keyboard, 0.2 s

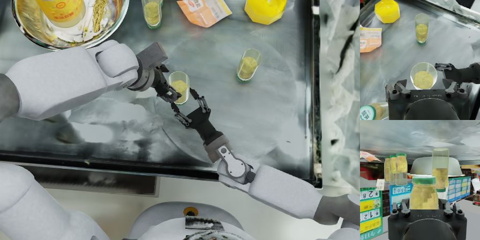R -5 1116 381, -57 0 82, -82 1 -57, 62. L -16 1005 369, 42 89 21, 45 -1 -89, 80. Camera 1263, 0 97 25, 100 0 0

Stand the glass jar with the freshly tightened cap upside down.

R> x41 L> d5 f11 w2 x1
